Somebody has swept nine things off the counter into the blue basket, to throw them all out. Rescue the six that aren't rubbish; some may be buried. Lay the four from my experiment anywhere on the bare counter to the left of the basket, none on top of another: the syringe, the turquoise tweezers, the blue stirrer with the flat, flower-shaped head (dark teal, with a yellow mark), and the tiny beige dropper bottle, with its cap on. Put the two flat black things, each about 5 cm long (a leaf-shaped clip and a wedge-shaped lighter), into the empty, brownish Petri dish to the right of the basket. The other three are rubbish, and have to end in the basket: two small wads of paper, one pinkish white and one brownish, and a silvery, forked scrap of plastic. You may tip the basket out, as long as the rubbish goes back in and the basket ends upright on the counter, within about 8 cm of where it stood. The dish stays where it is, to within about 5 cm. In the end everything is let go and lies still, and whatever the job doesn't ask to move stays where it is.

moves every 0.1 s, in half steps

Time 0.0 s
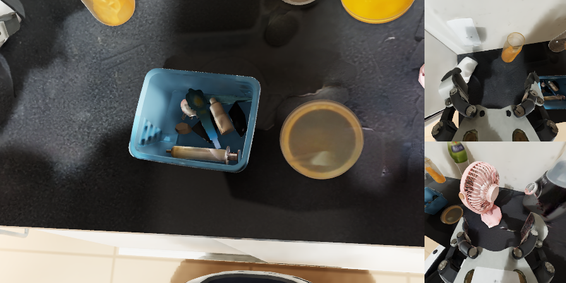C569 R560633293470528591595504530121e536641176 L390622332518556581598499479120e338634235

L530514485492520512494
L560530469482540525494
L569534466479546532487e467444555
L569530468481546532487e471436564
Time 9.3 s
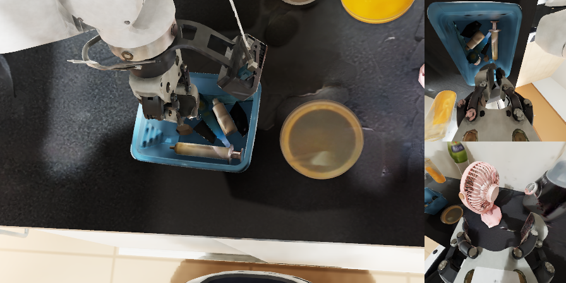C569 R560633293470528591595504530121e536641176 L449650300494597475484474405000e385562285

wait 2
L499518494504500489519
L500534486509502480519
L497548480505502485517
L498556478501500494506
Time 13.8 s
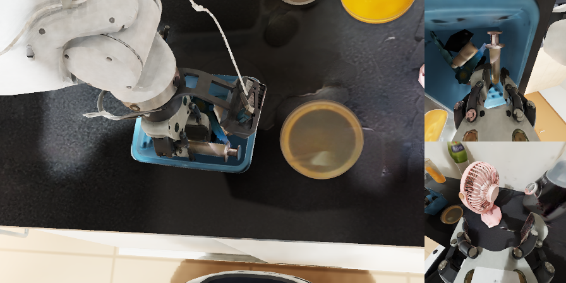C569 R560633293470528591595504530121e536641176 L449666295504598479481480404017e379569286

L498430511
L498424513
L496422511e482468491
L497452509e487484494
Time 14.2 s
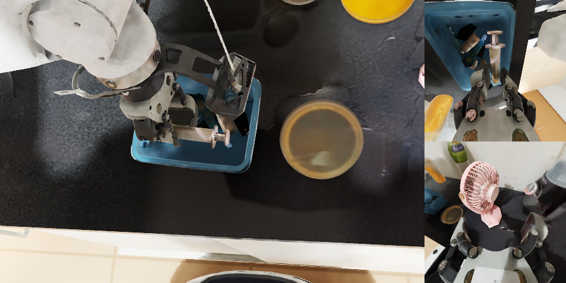C569 R560633293470528591595504530121e536641176 L448652296504598479481480404017e376563285

L503482504
L502496500
hold
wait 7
L477500494503474504500
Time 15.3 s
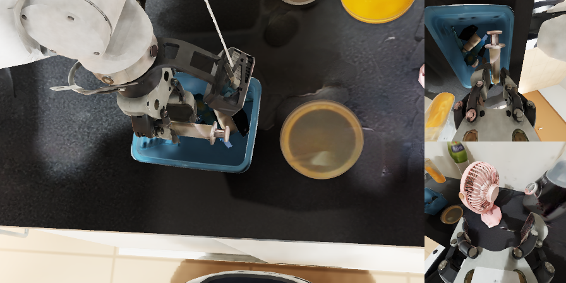C569 R560633293470528591595504530121e536641176 L448651296505598480485481403017e374562284

L454498490507448507500
L441498486509440507500
L440498484507440507500
L440500484507440507500
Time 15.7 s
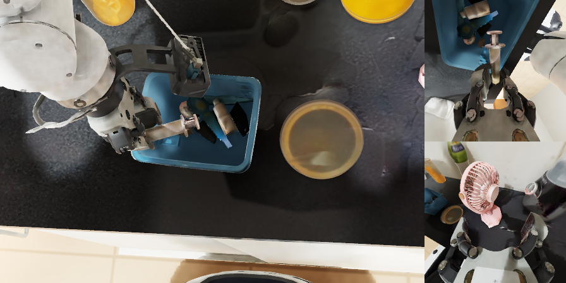C569 R560633293470528591595504530121e536641176 L437650294507599488528487405017e363558281

L441500486509440507500
L442500484507442507500e437504477
L442500484507440507500e437512477
L442504480507440505500
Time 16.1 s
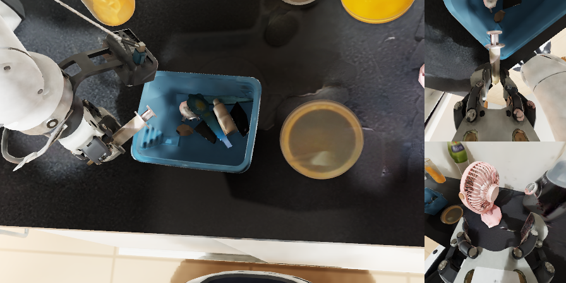C569 R560633293470528591595504530121e536641176 L425650291505600497567495426017e351558276

L437508478509440505500
L440524482507452505500
L448536483503464506500
L452558482500482502500
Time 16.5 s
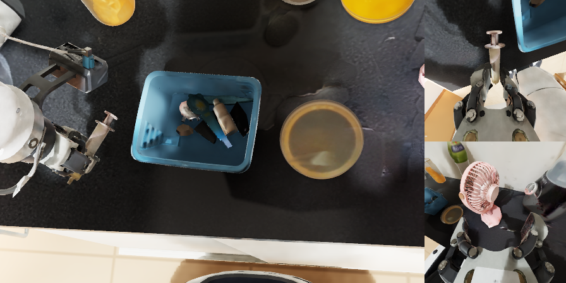C569 R560633293470528591595504530121e536641176 L414655289502600504587500451017e342561272

L456574483
L467576485
L480570489
L489548494
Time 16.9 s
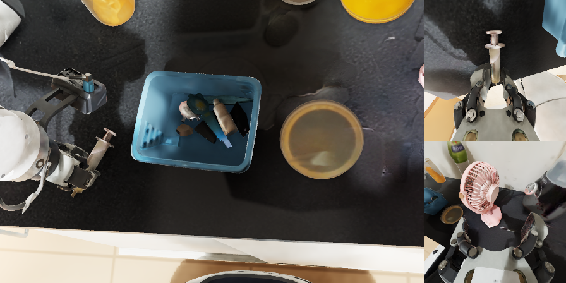C569 R560633293470528591595504530121e536641176 L409668287502600503587500451017e339568272

L495532495
L498514500
L498508500
hold
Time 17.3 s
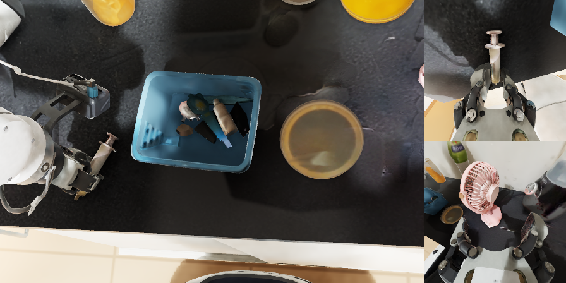C569 R560633293470528591595504530121e536641176 L408671287502600503587500451017e339569272

hold
L498502500500500502514
L498502500500500502514
L498502500500500500510
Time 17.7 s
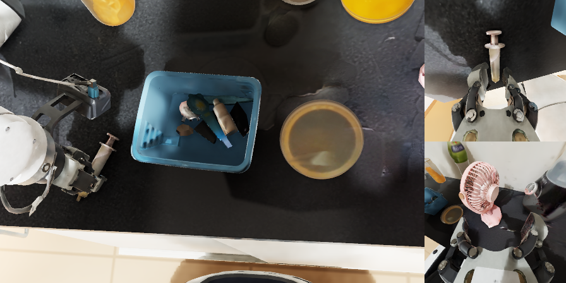C569 R560633293470528591595504530121e536641176 L408671287501600503587500451029e340569273

hold
hold
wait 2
L504466501500498500500
L511432502
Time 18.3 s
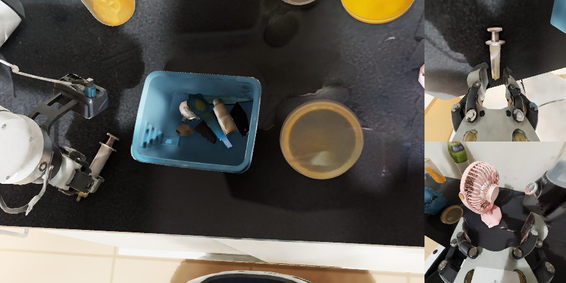C569 R560633293470528591595504530121e536641176 L408668286501600502588500452030e340568273

L545410514504480499500
L573408524504462499500
L601426529506456497500
L610446536508452499500
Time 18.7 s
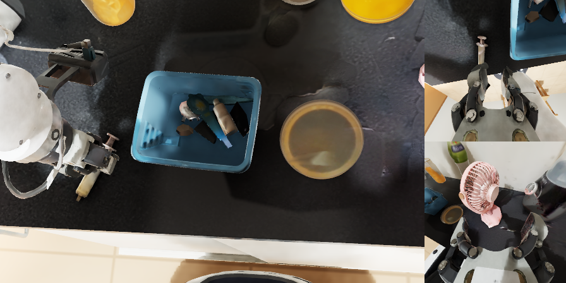C569 R560633293470528591595504530121e536641176 L423653288502600502597498474030e350559276

L617468544509438505508e675382516
L635480553509426505508e696406508
L650488557511418506509e707438502
L665492560511412506505e721454488
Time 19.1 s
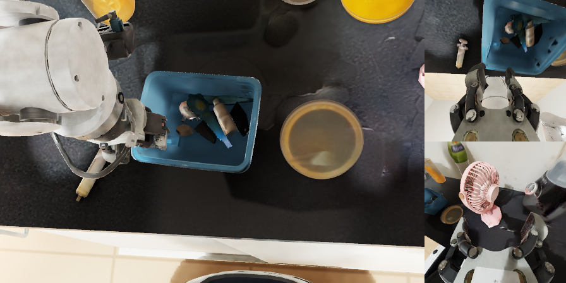C569 R560633293470528591595504530121e536641176 L441651294501600503600499508040e374546278

L624494547509434505500e668472485
L581494533509458505500e611484485
L536496520507484503500e551492489
L507498507
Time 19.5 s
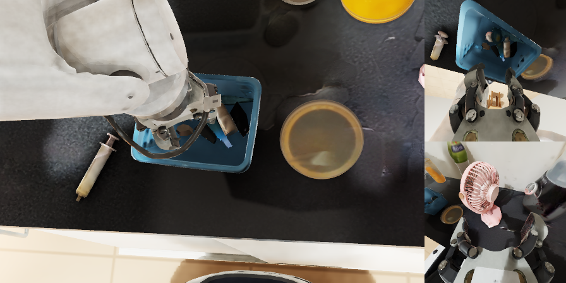C569 R560633293470528591595504530121e536641176 L454650298497600507595501531041e392543276

hold
hold
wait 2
L525514524500492500494
L545530551498486498494
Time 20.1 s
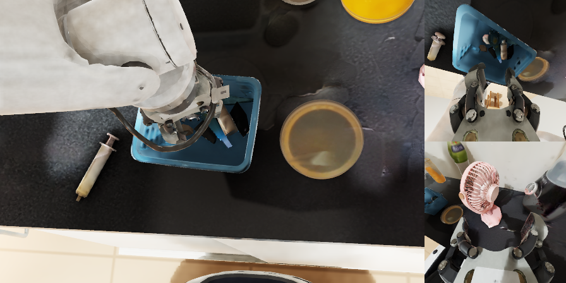C569 R560633293470528591595504530121e536641176 L457651302497600507594500534038e395545276

L536554544498488498487
L519570527498492500487e553536503
L504566511498498502488e548520496
L495550509502500502494
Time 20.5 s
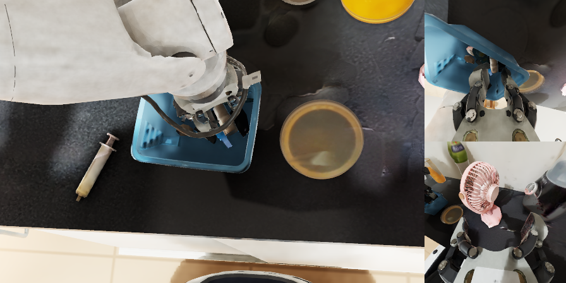C569 R560633293470528591595504530121e536641176 L461663307498600506592500538022e404552278

L495538505
L498534500
L498526500
L498518500
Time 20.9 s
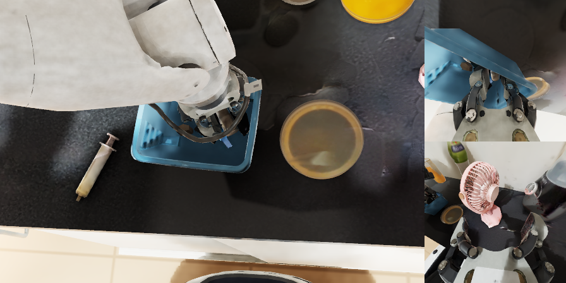C569 R560633293470528591595504530121e536641176 L461669307498600506592500538021e406556279

L498510502e513500496
L500504502e511496494
hold
hold
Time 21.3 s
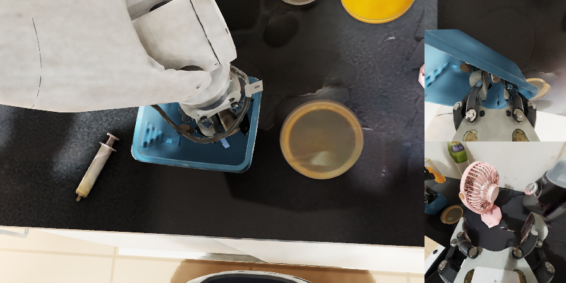C569 R560633293470528591595504530121e536641176 L461669307498600506592500538020e407556278

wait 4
L498502500500500500495
L498502500500500500495
L500500498500500500491
L500500498500500500492
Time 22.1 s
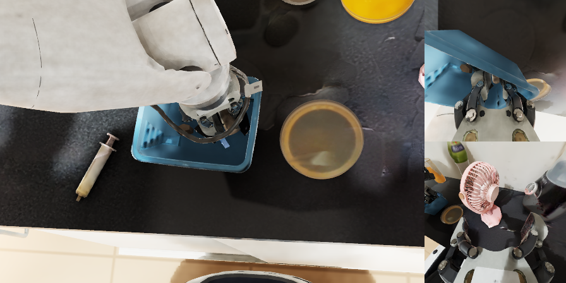C569 R560633293470528591595504530121e536641176 L460670307497600506592500538013e407556278

L500500500498500500493
L500500500500500500495
L502500500500500500495
L500500500500500500495
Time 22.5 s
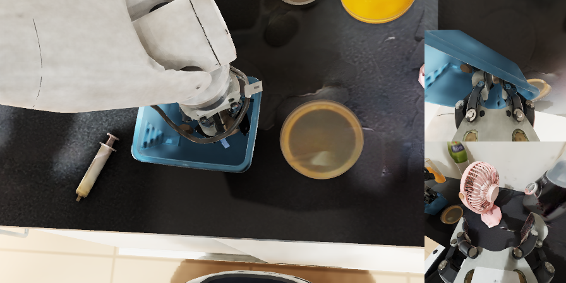C569 R560633293470528591595504530121e536641176 L460670307497600506592500538011e407555278

L500490500500500500505
L500480498
L498468498
L497464496
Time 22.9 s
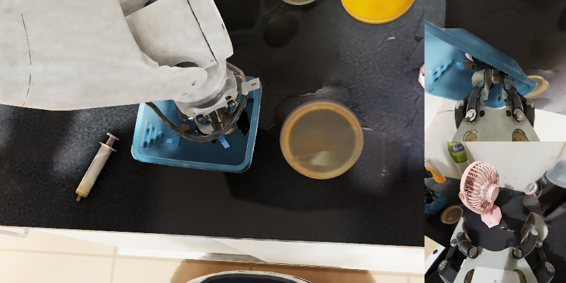C569 R560633293470528591595504530121e536641176 L460666307497600506592500538011e406552277

L493450493
L488438490
L484430493e487438470
L484430491e491438463
